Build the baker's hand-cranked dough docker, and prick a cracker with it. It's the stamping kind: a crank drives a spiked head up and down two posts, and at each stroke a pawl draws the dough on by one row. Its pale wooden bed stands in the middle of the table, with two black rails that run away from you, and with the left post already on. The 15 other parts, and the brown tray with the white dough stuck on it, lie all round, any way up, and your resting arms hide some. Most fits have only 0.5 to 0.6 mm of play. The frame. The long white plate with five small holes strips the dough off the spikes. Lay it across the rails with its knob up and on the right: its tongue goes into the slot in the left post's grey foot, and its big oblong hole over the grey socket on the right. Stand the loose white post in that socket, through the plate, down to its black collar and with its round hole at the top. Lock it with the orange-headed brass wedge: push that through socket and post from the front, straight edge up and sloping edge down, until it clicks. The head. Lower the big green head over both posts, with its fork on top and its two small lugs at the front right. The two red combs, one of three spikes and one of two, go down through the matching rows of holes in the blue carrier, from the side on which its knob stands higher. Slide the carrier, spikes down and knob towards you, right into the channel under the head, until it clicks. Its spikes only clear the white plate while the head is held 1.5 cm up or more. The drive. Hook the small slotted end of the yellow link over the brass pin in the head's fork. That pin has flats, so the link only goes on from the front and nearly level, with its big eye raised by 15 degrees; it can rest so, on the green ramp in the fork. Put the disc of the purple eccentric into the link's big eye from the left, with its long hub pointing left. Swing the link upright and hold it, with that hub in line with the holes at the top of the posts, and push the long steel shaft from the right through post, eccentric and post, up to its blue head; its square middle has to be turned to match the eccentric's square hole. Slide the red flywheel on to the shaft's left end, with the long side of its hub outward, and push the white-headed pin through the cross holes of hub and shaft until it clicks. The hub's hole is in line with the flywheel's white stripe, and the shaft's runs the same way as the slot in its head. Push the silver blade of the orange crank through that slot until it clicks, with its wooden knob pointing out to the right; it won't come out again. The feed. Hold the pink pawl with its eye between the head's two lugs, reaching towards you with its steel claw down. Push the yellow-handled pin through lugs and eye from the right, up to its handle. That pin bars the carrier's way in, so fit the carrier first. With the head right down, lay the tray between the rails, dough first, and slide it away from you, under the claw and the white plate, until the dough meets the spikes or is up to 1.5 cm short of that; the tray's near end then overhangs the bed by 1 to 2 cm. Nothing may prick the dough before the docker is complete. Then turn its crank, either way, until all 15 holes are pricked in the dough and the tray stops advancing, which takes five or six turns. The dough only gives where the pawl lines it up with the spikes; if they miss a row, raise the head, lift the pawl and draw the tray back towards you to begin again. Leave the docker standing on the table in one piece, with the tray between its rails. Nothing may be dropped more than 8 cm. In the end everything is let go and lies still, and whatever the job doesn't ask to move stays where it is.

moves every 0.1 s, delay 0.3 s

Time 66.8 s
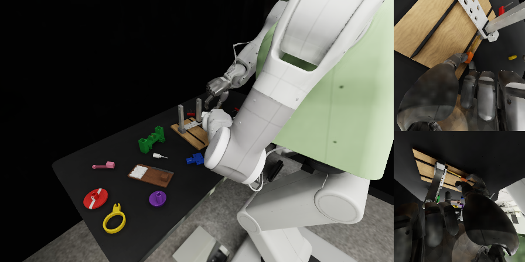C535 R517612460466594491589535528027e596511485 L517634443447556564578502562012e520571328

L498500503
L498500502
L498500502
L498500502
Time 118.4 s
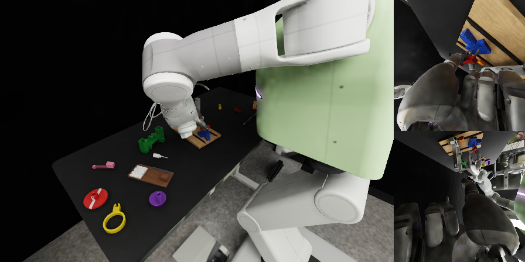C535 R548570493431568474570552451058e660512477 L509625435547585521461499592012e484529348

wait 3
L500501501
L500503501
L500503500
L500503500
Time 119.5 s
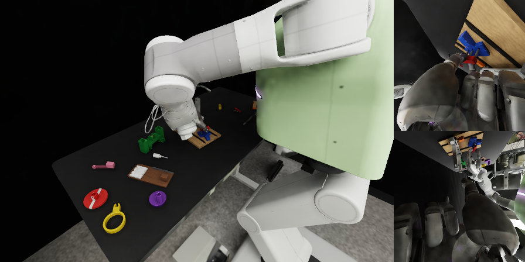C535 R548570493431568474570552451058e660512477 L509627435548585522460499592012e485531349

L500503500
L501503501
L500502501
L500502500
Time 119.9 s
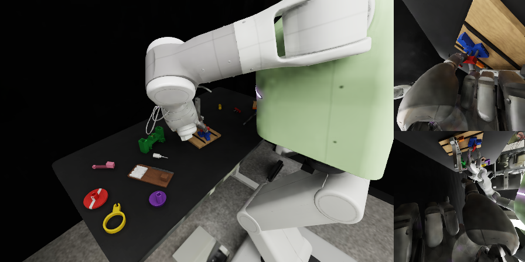C535 R548570493431568474570552451058e660512477 L508628435548585522460499592012e485532349

L500503500
L500504500
L500503500
L501502501
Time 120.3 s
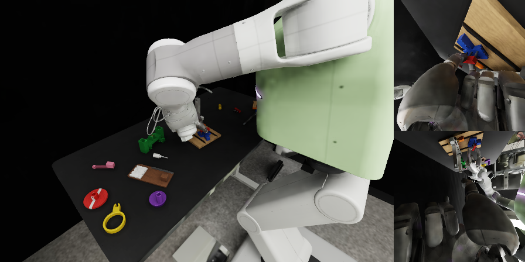C535 R548570493431568474570552451058e660512477 L509629435548585522460499592012e485532350

hold
L500500500
hold
hold
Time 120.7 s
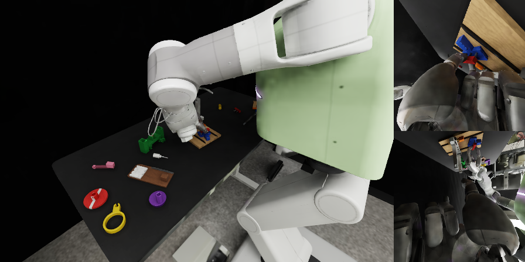C535 R548570493431568474570552451058e660512477 L509629435548585522460499592012e486533350

hold
L500500500500500500514
L500500500500500500509
L499500499500500500509
L498500499500500500506
L497496498
L496491498
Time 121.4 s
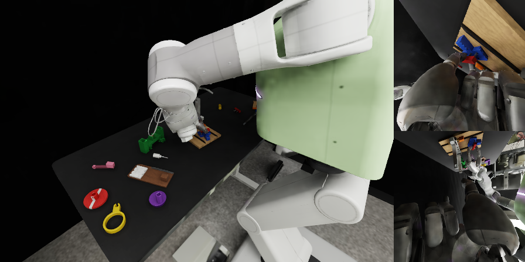C535 R548570493431568474570552451058e660512477 L509629435548585522460499592017e486533350

L494488498
L494486497
L493483497
L491481497
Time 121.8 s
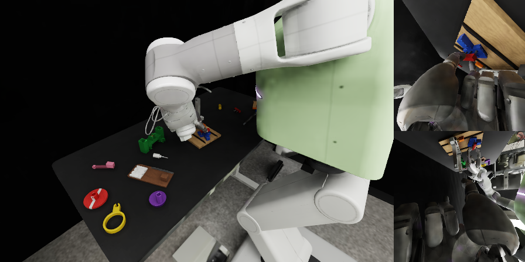C535 R548570493431568474570552451058e660512477 L507627435548585522460499592020e485531349

L483477493
L475473489
L471473488
L471474488
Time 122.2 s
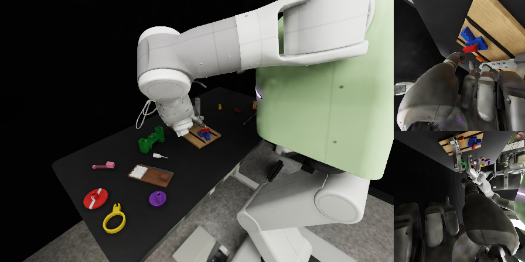C535 R548570493431568474570552451058e660512477 L504619433548585522460499592020e482525345

L477479490
L483484493
L491492496
L498498499
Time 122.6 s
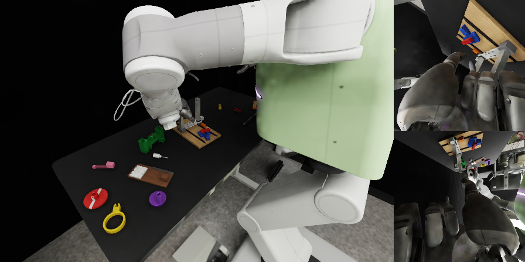C535 R548570493431568474570552451058e660512477 L492608428548585522460499592020e480518337

hold
hold
R499508502498502498500e497501502
R500530507494508493500e490503506
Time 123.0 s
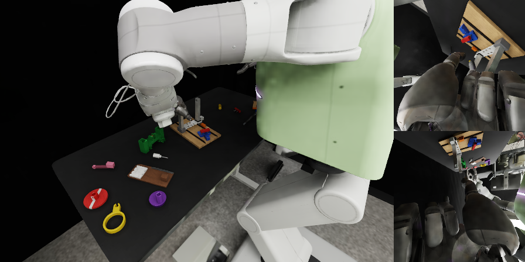C535 R548570493431568474570552451058e660512477 L489605427548585522460499592020e480516335

R503556512489513486500e482506511
R510574514488517480500e475507514
R521586514490519475500e471507514
R531583516494519473500e469506513
R537572515497516474500e471505511
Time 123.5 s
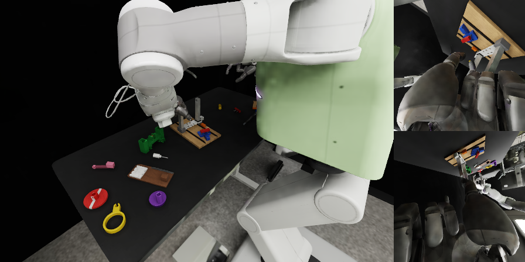C535 R550588498439576477567534434058e654514480 L489605427548585522460499592020e480516335

R534552514500512479500e477503508
R522529508501507488500e486502504
R507509502500502496500e494501502
hold
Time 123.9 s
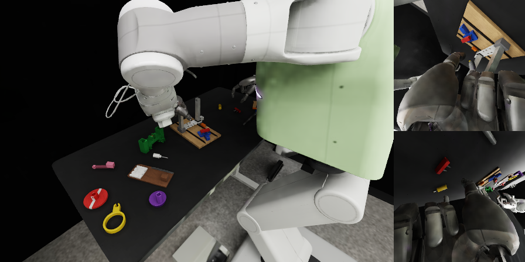C535 R564622505467593483553504415058e643516485 L489605427548585522460499592020e480516335

hold
hold
hold
R500504499500500500505
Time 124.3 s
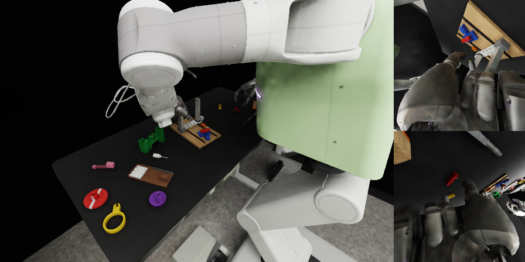C535 R568626507473595485550501413058e640517486 L489605427548585522460499592020e480516335

R499508499500499500505
R498509499
R498508499
R499505499
R499505499
R499506500
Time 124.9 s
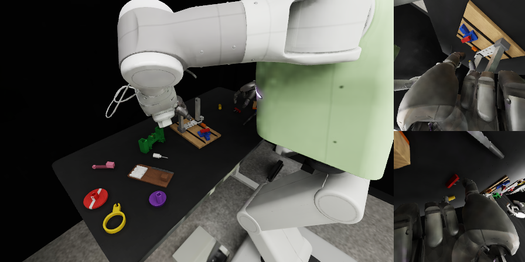C535 R568630507473595485551500414062e637518487 L489605427548585522460499592020e480516335

R499505499
R499505499
R499505499
R499504499
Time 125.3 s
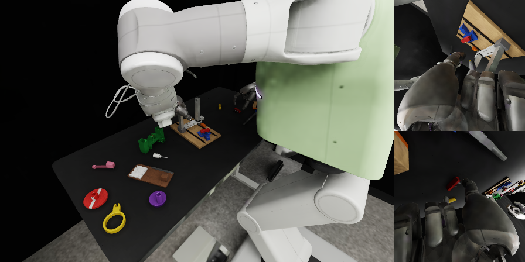C535 R567632506473595485551500414062e635520487 L489605427548585522460499592020e480516335

R499503500
R499503500
R499503499
R499503499
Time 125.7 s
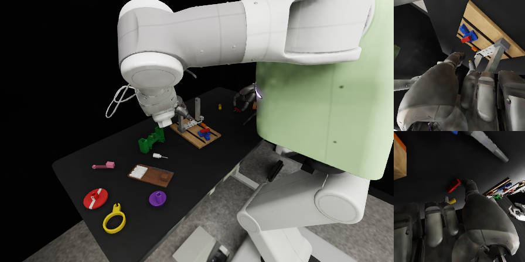C535 R567634506473595485551500414062e634521487 L489605427548585522460499592020e480516335

R499504500
R499503500
R499503499
R499503499
